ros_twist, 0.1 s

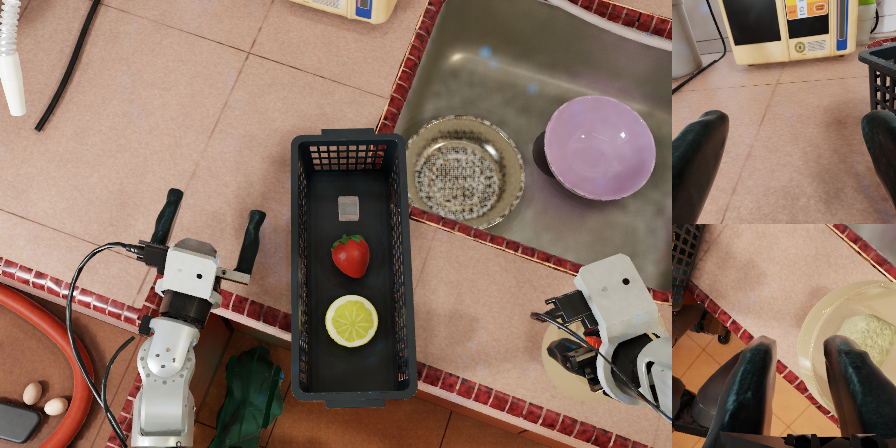R 224 -224 138, 36 23 -90, 36 -93 -9, 24. L 377 143 72, 98 -20 -4, -20 -97 -15, 73. Camera 76 5 922, 32 1 -95, 2 -100 0

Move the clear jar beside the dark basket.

right_twist: {linear: {x: -0.024, y: -0.013, z: 0.000}, angular: {x: -0.04, y: 0.16, z: 0.07}}
right_gripper: {position: 0.024}
left_twist: {linear: {x: 0.000, y: 0.000, z: 0.000}, angular: {x: 0.00, y: 0.00, z: 0.00}}
left_gripper: {position: 0.073}
